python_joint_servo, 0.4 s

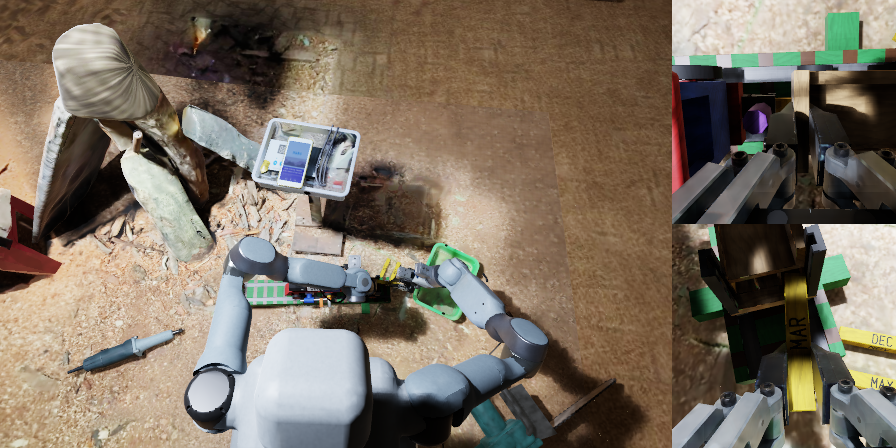R joints -24 36 -47 69 25 4 -46, 413 -233 99, 7 58 -81, 99 -16 -3, 15. L joints 171 88 -89 -80 -152 -8 -57, 404 -82 122, 24 0 -97, 3 -100 0, 8. Camera 25 -30 1568, 40 1 -92, 3 -100 0
right.servo_j([-0.411, 0.628, -0.822, 1.206, 0.439, 0.065, -0.806])
right.gripper.move(0.015)
left.servo_j([2.992, 1.527, -1.546, -1.398, -2.646, -0.145, -0.994])
left.gripper.move(0.008)

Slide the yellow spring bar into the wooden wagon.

right.servo_j([-0.413, 0.627, -0.822, 1.217, 0.440, 0.058, -0.801])
right.gripper.move(0.012)
left.gripper.move(0.000)
